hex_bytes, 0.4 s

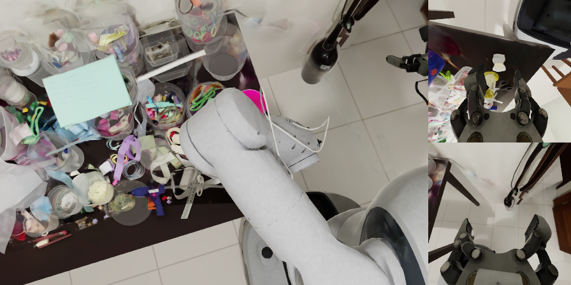R 553 827 454, -29 59 75, 93 -2 37, 121. L 191 972 140, 0 100 0, 47 0 -88, 56. Camera 1029, 0 98 21, 100 0 0

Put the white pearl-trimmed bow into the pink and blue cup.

80080080080080080000082B7BF8E77E05D66F2888
